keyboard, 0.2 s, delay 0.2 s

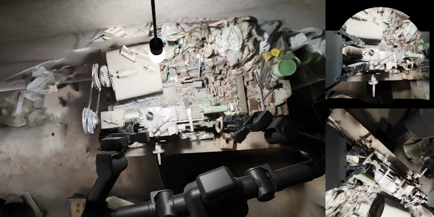R 342 1206 23, -35 94 -2, -63 -21 75, 33. L -116 1130 -1, 35 90 27, 16 23 -96, 60. Camera 1490, 0 100 8, 100 0 0

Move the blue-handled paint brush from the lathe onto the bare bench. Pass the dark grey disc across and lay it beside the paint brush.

R> a55 f21 w1 i2 q18 l2 x1 L> d16 f28 w22 k4 e12 j12 x1
